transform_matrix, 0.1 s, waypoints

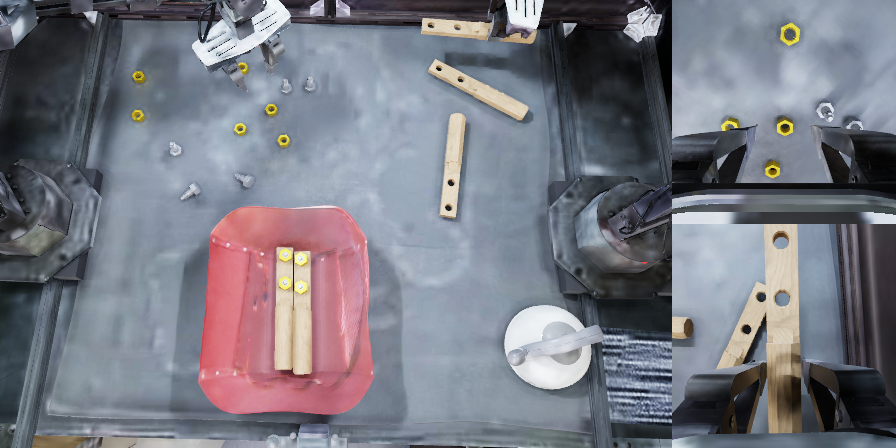R 340 -274 101, 1 25 -97, 100 -9 -1, 26. L 248 118 79, 0 -1 -100, 61 -79 1, 44. Camera -246 -27 831, 30 1 -95, 3 -100 0
right matrix: 0.088 0.996 0.013 0.340 0.965 -0.088 0.248 -0.274 0.248 -0.009 -0.969 0.101; gripper: 0.026
left matrix: 0.793 0.609 -0.004 0.248 0.609 -0.793 -0.013 0.118 -0.011 0.008 -1.000 0.079; gripper: 0.044

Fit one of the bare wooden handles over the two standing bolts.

right matrix: -0.041 0.999 -0.012 0.326 0.967 0.043 0.249 -0.167 0.250 -0.002 -0.968 0.102; gripper: 0.000
left matrix: 0.783 0.622 -0.012 0.249 0.622 -0.783 -0.005 0.125 -0.012 -0.004 -1.000 0.074
